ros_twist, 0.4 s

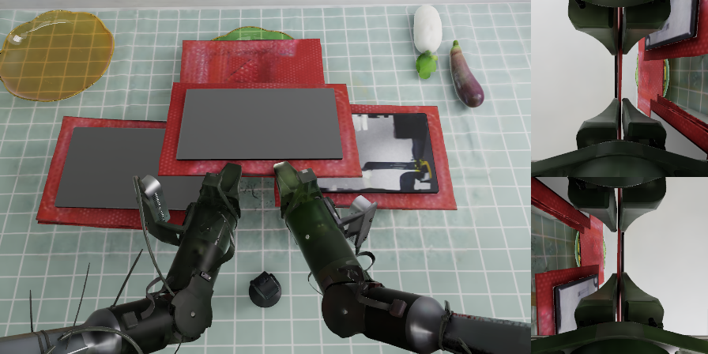R 303 -12 206, 91 37 -20, 22 -1 98, 3. L 301 63 207, 95 -24 -21, -21 1 -98, 3. Camera -8 1 813, 45 2 -89, 1 -100 -2

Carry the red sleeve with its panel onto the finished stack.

right_twist: {linear: {x: 0.010, y: 0.255, z: -0.041}, angular: {x: 0.00, y: -0.10, z: -0.04}}
right_gripper: {position: 0.000}
left_twist: {linear: {x: 0.014, y: 0.251, z: -0.036}, angular: {x: -0.02, y: -0.09, z: -0.04}}
left_gripper: {position: 0.000}
